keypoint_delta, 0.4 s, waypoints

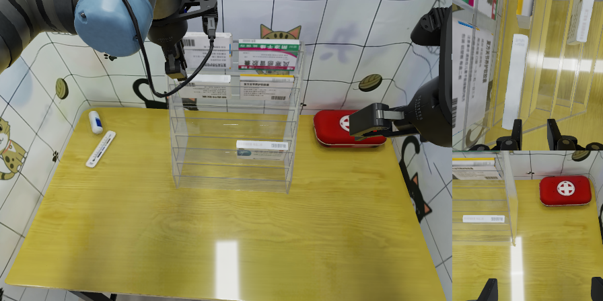R 227 331 285, 0 87 49, 100 2 -3, 88. L -102 390 524, 6 96 28, 9 28 -96, 28. Camera 747, -2 79 62, 100 2 0

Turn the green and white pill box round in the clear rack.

L540509523484498511499498501
